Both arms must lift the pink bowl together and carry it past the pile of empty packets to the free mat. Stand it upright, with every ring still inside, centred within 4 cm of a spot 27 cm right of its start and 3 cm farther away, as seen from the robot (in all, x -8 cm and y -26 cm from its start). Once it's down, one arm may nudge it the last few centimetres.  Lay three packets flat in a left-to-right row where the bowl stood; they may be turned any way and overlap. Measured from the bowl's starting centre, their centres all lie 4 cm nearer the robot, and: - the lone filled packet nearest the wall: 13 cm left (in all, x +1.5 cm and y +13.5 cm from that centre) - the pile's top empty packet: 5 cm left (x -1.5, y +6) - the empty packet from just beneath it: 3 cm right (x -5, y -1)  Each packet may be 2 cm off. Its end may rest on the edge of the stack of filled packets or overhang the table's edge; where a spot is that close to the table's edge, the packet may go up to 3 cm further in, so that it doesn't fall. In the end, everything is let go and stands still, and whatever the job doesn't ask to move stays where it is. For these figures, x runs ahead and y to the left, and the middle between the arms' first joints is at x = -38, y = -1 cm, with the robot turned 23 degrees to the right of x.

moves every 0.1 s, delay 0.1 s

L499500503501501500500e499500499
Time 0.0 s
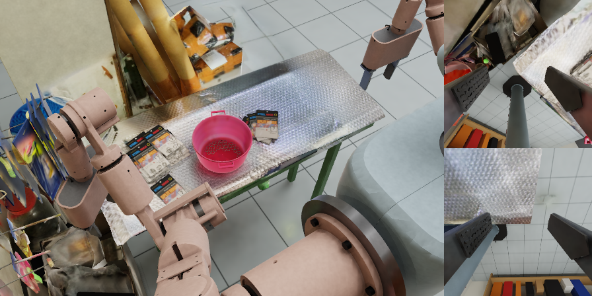C553 R615712471500600505588498548082e655679440 L433715359498600502525499597082e477682334

L498502510503504501500e498502498
L496502520505508502500e497503496
L496503530508511502500e494504494
L498502537511514503500e493506492
L503502543512516502500e492507490
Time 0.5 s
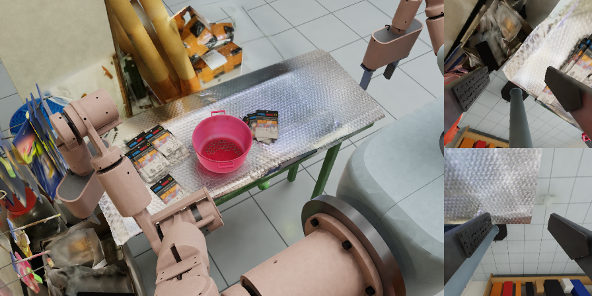C553 R615712471500600505588498548082e655679440 L432715370496599513538490592082e475683332

L512501548513518501500e490507489
L520499549514519500500e490508487
L529498548515520498500e490508487
L539497544515520496500e490508486
L547496538513520494500e490507486
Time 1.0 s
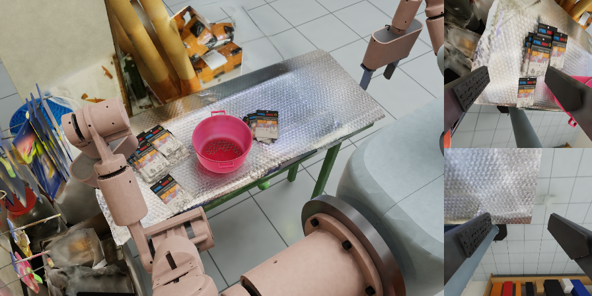C553 R615712471500600505588498548082e655679440 L442714395506592539566467568082e470687326

L551496531512519493500e490506487
L553495524511517491500e491506487
L552494517509515491500e492505489
L547494510507512491500e493504490
L540495505505510492500e494503492
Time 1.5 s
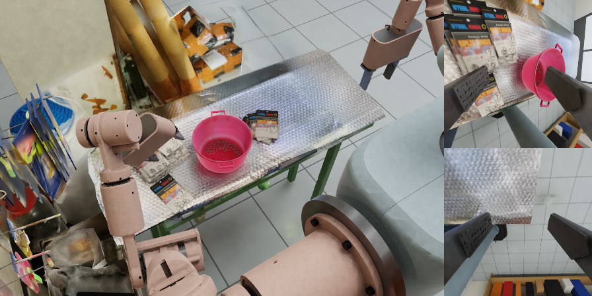C553 R615712471500600505588498548082e655679440 L470710409533580551576446536082e465690320

L529496503503507494500e496502494
L516498502502504496500e498501497
L506500501e500501499
hold
hold
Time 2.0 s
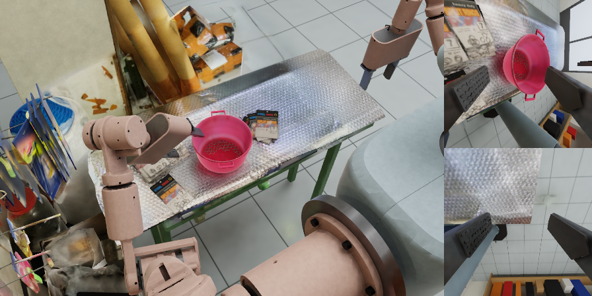C553 R615712471500600505588498548082e654679439 L480709410544574551574439526082e463691317

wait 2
R492501499500500501500e497500499
R471504496499501504500e487501498
R444507491498502508500e475501495
R420508482496502511500e464500492
R403506472495502513500e457498489
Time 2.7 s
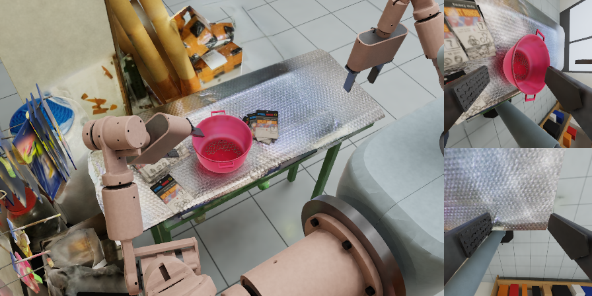C553 R599714468492600503589506545082e647679438 L480709410544574551574438526082e463691317

R392502461494502514500e453495486
R389498451493502514500e451492484
R395493444492503513500e453490482
R407490442492503511500e457489482
R423489445493502509500e464489483
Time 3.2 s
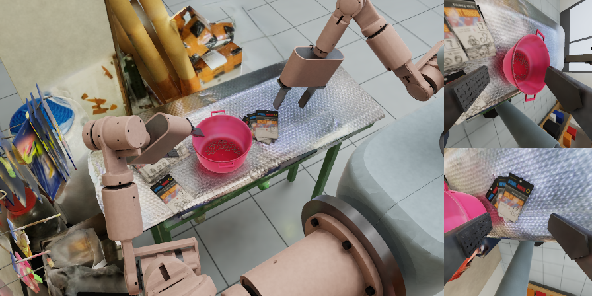C553 R544714446468594492588533535082e625676431 L480709410544574551574438526082e463691317

R443490455494501507500e473491486
R467493472496501504500e484494492
R488497489e494497497
R498500498
hold
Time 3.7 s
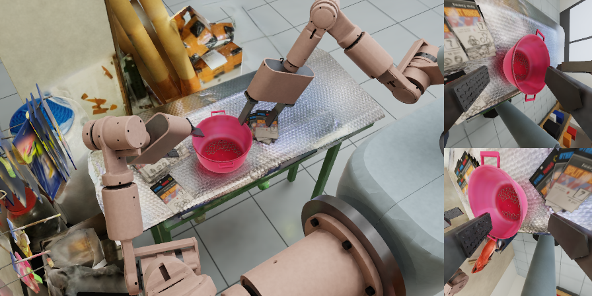C553 R523710429460590485585543530082e614672425 L480709410544574551574438526082e463691317

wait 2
R499504500500500500495 L500505503500500501495
R498507499500500500495 L501510506500500500495
R499509499500500500491 L503512506500500500491
R499510499500500500491 L503513506500500500491
R498509499500500499491 L502513506500500500491
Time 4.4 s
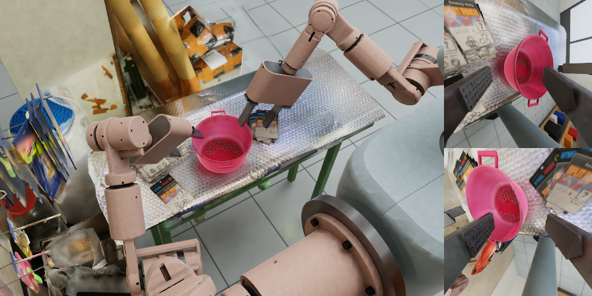C553 R523713429459590486585543530073e614673425 L481713412543574551575439526073e464692317

R498508499500500499491 L502511506499500500491
R497510499500500500491 L504510506499500500491
R496512498500500500491 L505510506500500500491
R497512498500500500491 L505509505500500500491
R497508499500500500491 L504507503500500500491
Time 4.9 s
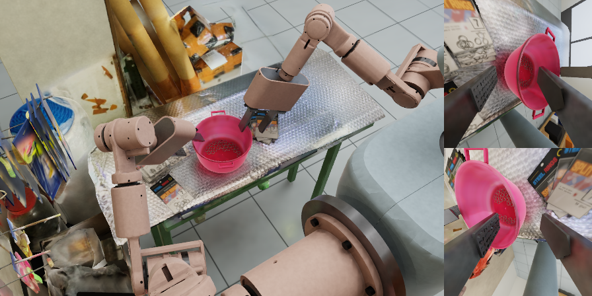C553 R521718429460590486586543529057e614675423 L482718416543575551575439526057e466693317

R497508499500500500491 L503506503500500500491
R497508498500499500491 L503507504500500499491
R498507498500500500491 L503506503500500499491e496500497
R499503500500500500491 L502503501500500500491e495500497
R500501500500500500491e502498504 L500501500500500501491
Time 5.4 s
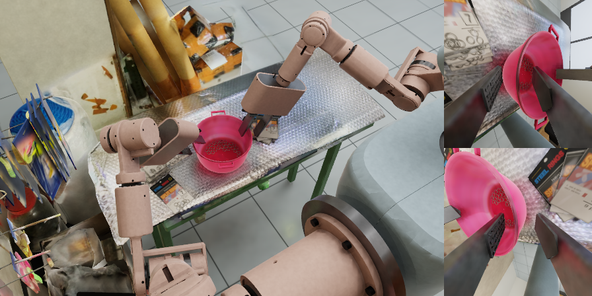C553 R520722429460590486585543530041e614676422 L484721418544574551575438525041e467693317

R500500500500500500491 L500500500500500500491
R501500501500500500491 L500500500500500500491
R501500500500500500491 L500500500500500500491
R500500500500500500491 L500500500500500500491
R500500500500500500491 L500500500500500500491
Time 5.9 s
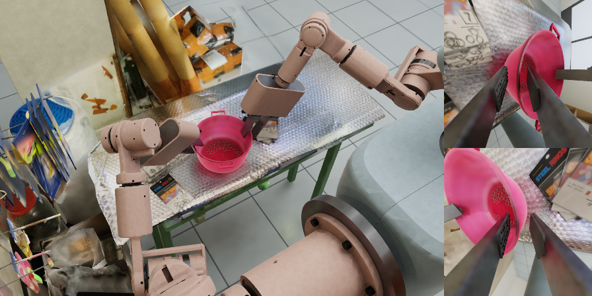C553 R520722428460590486585543530025e615675423 L484721417544574551575439526025e466693316

R500500500500500500491 L500500500500500500491
R500500500500500500491 L500500500500500500491
R500500500500500500492 L500500500500500500492
R500500500500500500493 L500500500500500500494
R500500500500500500495 L500500500500500500494
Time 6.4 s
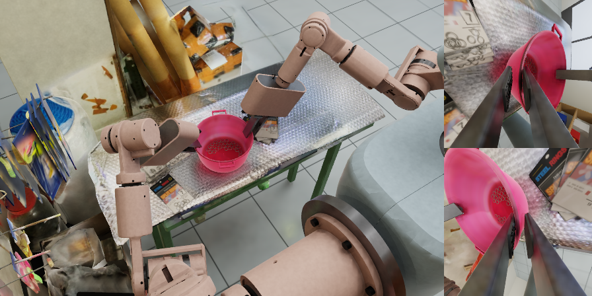C553 R520722428460590486585543530011e615675423 L484722417543574551575439526014e466693316

R500500500500500500495 L500500500500500500495
R500500500500500500495 L500500500500500500505
R500494500500500500505 L500494500
R500488500 L500488500
R499486500 L500486500
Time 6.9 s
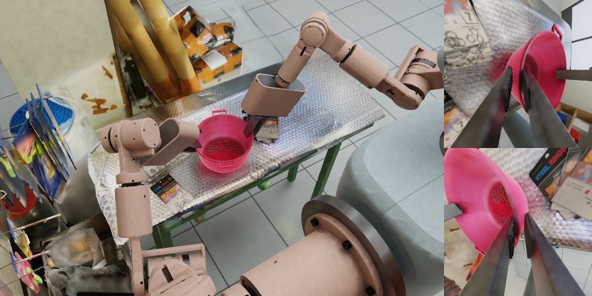C553 R520721428460591485585542530011e614675423 L484720417544575551575439526013e466693317

R501486502 L501486501
R503486503 L503486502
R502491502 L502491502
R501497501 L500497501
hold
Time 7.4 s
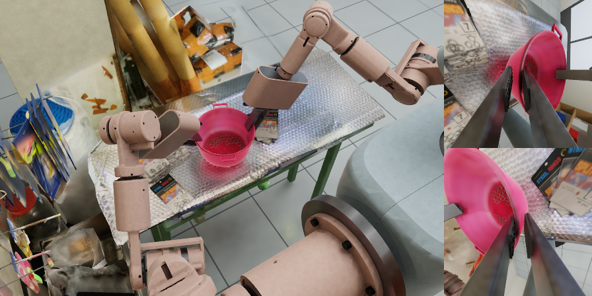C553 R521715428460591486585542530011e614673425 L485715418543575551575439526013e466691319

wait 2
R505499504 L505499503
R509497507 L510498507
R511497508 L512497508
R509498507 L509497506
R510499507 L510498507
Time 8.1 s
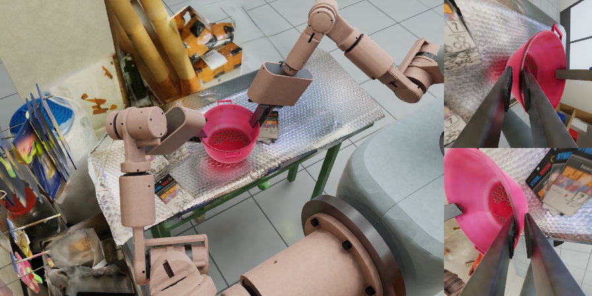C553 R524714431460591486585542531011e616673426 L488713420543574551575439526013e467690321

R511500508 L511499508e496497503
R512500509 L512500508e495496502
R512500509 L511500507
R512500509 L512500508
R512500509 L512500508
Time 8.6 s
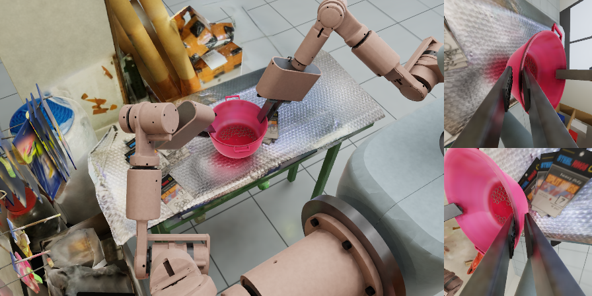C553 R530714435460591486585542531011e620674429 L494713424543574551575439526013e467689323

R512500509 L512500508e497496504
R508501506 L509500506e492496502
R508501506 L507500505
R510500507 L510500507
R512500509 L512500508
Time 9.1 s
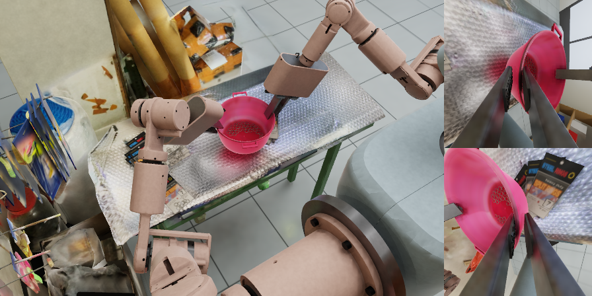C553 R535714438460591486585542531011e625675431 L499713428543574551575439526013e467687326

R512500509 L512500508e497495505
R512500509 L512500508e494494504
R512500508 L511500508
R512500508 L511500508
R508500506 L508500506
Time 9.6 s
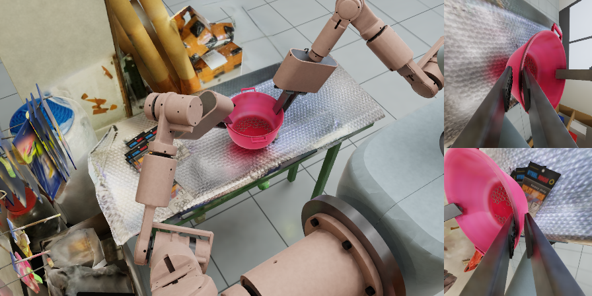C553 R542714443460591486585542531011e630676434 L506713432544574551575439526013e468685328

R508500506 L509500506e494494504
R511500508 L511500507e493493505
R512500509 L511500507
R511500508 L511500508
R511501508 L512500508
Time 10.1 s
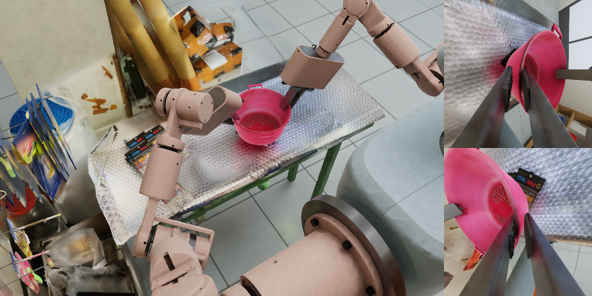C553 R547714446460591486585542531011e634676435 L511713436544574551575439526013e468683331

R512500509 L512499508e497492507
R512500509 L512499508e494490507
R508500506 L507500506
R509500506 L508500506
R511500507 L511500507
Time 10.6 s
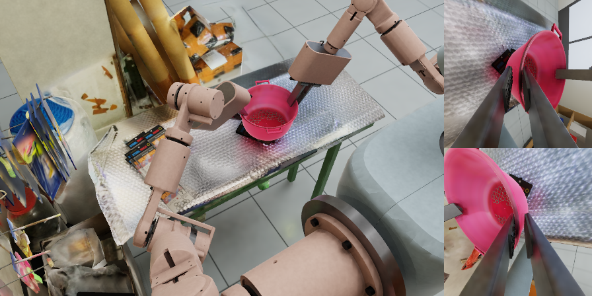C553 R552714450460591486585542531011e638676437 L516713440544574551575439526013e468680334

R512500508 L512500508e497491507
R512500508 L512499508e495489508
R511500509 L511499508
R511500508 L512500508
R512500508 L512500508
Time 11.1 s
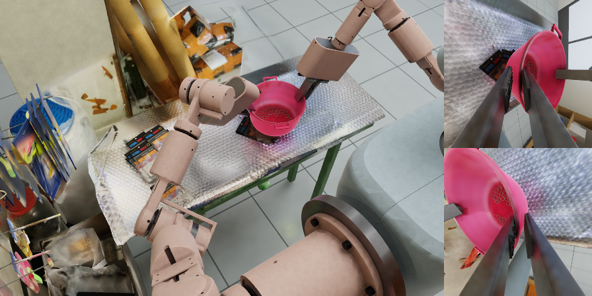C553 R558714455460591486585542531011e643676439 L522713444543574551575439526013e469676338

R509501506 L508500506e495490506
R509500506 L509499506e493488507
R510500508 L509500507
R511500508 L511500508
R512500508 L512500508
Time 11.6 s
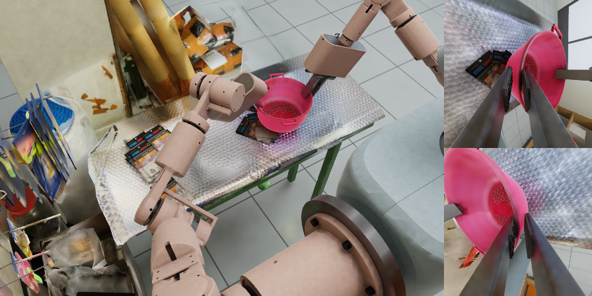C553 R563714458460591486585542531011e647676440 L528714447544574551575439526013e470672341

R512500508 L512500508
R512500508 L512499508
R512500509 L512499508e504489508
R509500506 L509499506e500490507
R508501506 L508500506
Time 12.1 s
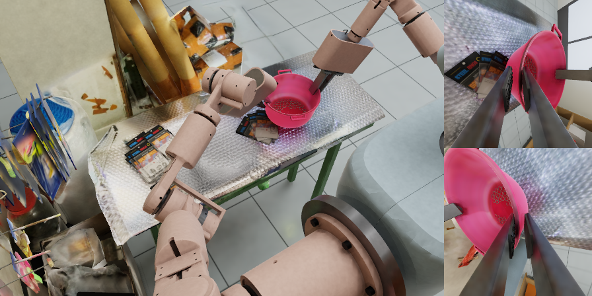C553 R569714462460591486585542531011e652675441 L534714451543574551575439526013e474669345

R510502507 L510502507
R512502508 L512502508
R512502508 L512502508
R512502508 L512501508
R509502506 L510501507
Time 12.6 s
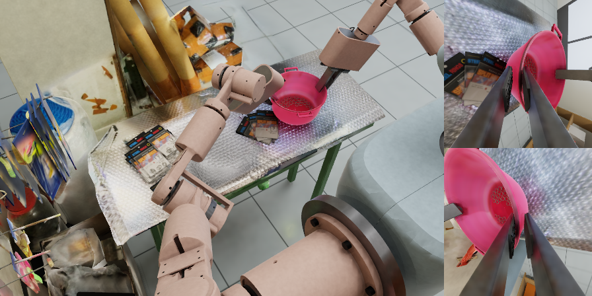C553 R575715466460591486585542530011e656675442 L539715455544574551575439526013e479666348

R508504506 L509504506
R509507507 L510506506
R510508507 L510507507
R507505505 L508505505
R505508503 L506507503
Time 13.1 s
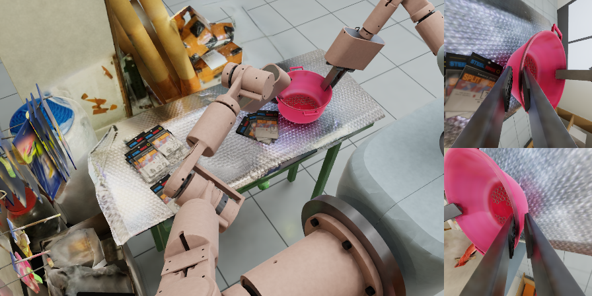C553 R580718469460591486585542530011e660675442 L544717459543574551575439526013e484664351

R505511503 L505511503e503497502
R503507502 L503508502e501496502
R500506500 L500505501
R500507500 L500507500
R500505500500500500520 L500505500500500500518
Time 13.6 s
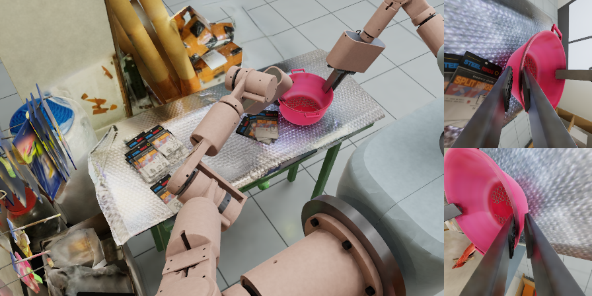C553 R581722471460591486585542531011e662676442 L545721460543574551575439526013e485663351

R500502499500500500520 L500501500500500500518
R500500499500500500507 L500500500500500500506
hold
hold
hold
R502495501500500500530 L498495497500500500530
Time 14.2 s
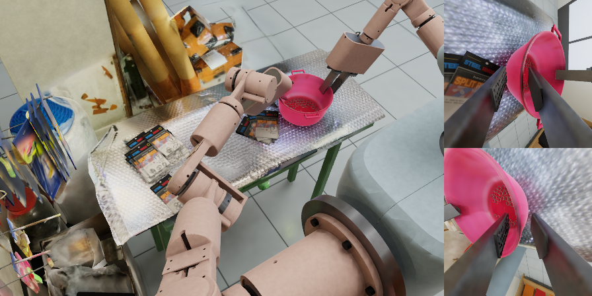C553 R581723471460591486585542530030e662677441 L545722460543574551575439526030e485663351

R504489502500500500530 L496491494500500500530
R505487502500500500508 L494490494500500500508
R504489502 L494492496
R503489501500500500522 L495491497500500500522
R502487501500500500522 L497489497500500500522
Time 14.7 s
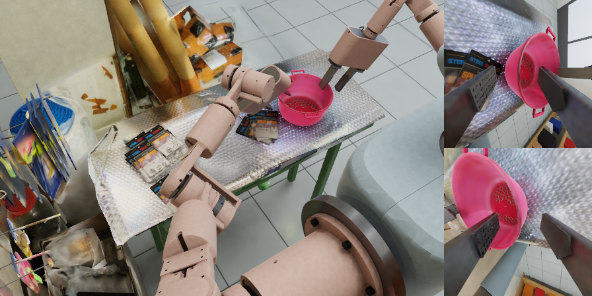C553 R583718471460591486585542530068e663675443 L544717458544574551574438526068e482664350

R502486501500500500506 L497487498500500501506
R502485501 L497487498
R501485501 L497487498
R501486501 L497487498
R502485501 L497487498
